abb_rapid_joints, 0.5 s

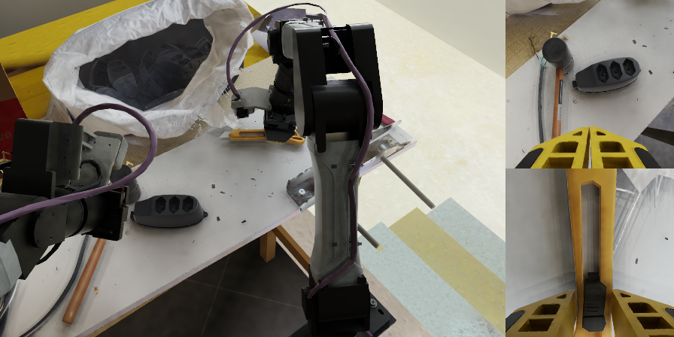R joints -29 122 92 -57 -10 -82, 376 -409 24, 13 12 -98, 80 -60 3, 24. L joints -43 86 69 -33 2 3, 293 -49 171, 45 -45 -77, -72 -69 -1, 0. Camera -123 2 701, 51 -37 -78, -59 -81 0
T_ROB_R: MoveAbsJ [-29.4,121.9,92.1,-56.8,-10.0,-82.3], vmax, fine, tool0;
T_ROB_R: g_MoveTo 24.2;
T_ROB_L: MoveAbsJ [-42.8,85.6,68.6,-33.2,1.6,2.9], vmax, fine, tool0;
T_ROB_L: g_MoveTo 0.0;

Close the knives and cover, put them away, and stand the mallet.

T_ROB_R: MoveAbsJ [-26.2,102.6,76.0,-49.5,-10.3,-57.4], vmax, fine, tool0;
T_ROB_R: g_MoveTo 0.0;
